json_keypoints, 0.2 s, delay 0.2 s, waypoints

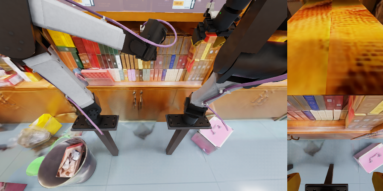R 192 -277 813, 46 -1 -89, 0 -100 1, 81. L 280 -21 748, 95 -4 -30, -5 -100 -4, 49. Camera -252 5 928, 73 -3 -69, -2 -100 1
{"right": {"points": [137.3, -275.8, 919.2, 192.3, -226.4, 812.1, 192.5, -327.0, 813.1]}, "left": {"points": [166.1, -17.0, 784.7, 278.8, -55.9, 747.2, 282.1, 13.4, 749.7]}}

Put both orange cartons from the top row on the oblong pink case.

{"right": {"points": [137.3, -275.7, 919.2, 192.3, -226.6, 812.2, 192.4, -326.7, 813.1]}, "left": {"points": [109.7, -5.1, 823.8, 225.0, -20.0, 790.8, 225.3, 8.8, 791.4]}}
